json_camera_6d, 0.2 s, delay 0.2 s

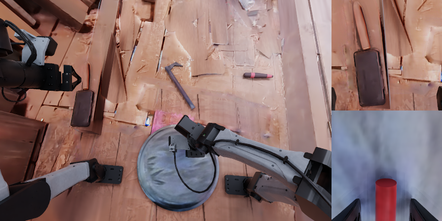R 101 154 674, -13 34 93, -3 -94 34, 48. L -314 -97 473, 7 -14 99, 100 8 -6, 98. Camera 714, -3 -33 -94
{"right": {"position": [0.101, 0.154, 0.674], "rotation": [-0.991, -0.020, -0.132, -0.026, -0.939, 0.342], "gripper": 0.048}, "left": {"position": [-0.314, -0.097, 0.473], "rotation": [0.066, -0.987, -0.145, 0.995, 0.075, -0.060], "gripper": 0.098}}

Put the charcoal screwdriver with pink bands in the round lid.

{"right": {"position": [0.113, 0.124, 0.633], "rotation": [-0.993, -0.020, -0.119, -0.022, -0.942, 0.336], "gripper": 0.048}, "left": {"position": [-0.314, -0.097, 0.473], "rotation": [0.067, -0.987, -0.146, 0.995, 0.076, -0.060], "gripper": 0.098}}
